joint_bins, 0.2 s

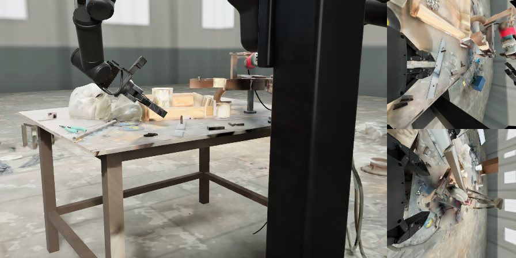R joints 61 -8 -46 -161 -29 42 30, 274 -320 243, 79 24 -56, 30 -95 1, 108. L joints 116 124 69 -67 42 -35 -53, 361 205 60, -14 -79 -60, -98 18 -1, 19. Camera -980 663 277, 90 -39 -19, -40 -92 0

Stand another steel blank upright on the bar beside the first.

128 128 128 128 128 128 128 255 132 116 125 128 128 116 127 44
